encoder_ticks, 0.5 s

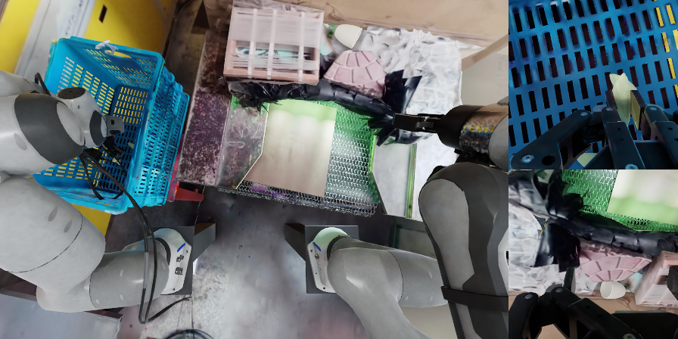R joints -5 -63 -8 -161 -3 126 -7, 347 -373 389, 46 0 -89, 2 100 1, 88. L joints 5 36 21 -132 9 150 43, 356 557 -64, -36 15 -92, 43 90 -2, 19. Camera 163 -5 867, 15 -2 -99, -1 -100 2
1990,1335,1960,214,2016,3481,1968,88,2108,2459,2290,543,2149,3752,2533,19

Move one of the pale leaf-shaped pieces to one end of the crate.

1990,1335,1960,214,2016,3481,1968,88,2090,2496,2354,485,2184,3751,2465,0
